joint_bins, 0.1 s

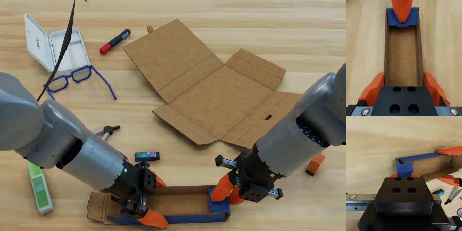R joints 49 112 -56 13 18 -130, 210 -52 32, -2 45 -89, -4 89 45, 25. L joints -47 112 -41 -9 -21 35, 203 54 14, 3 -58 -82, -100 -4 -1, 57. Camera -62 19 521, 69 4 -72, 4 -100 -1

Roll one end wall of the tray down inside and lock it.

134 134 111 150 118 132 71 128 128 128 128 128 128 154
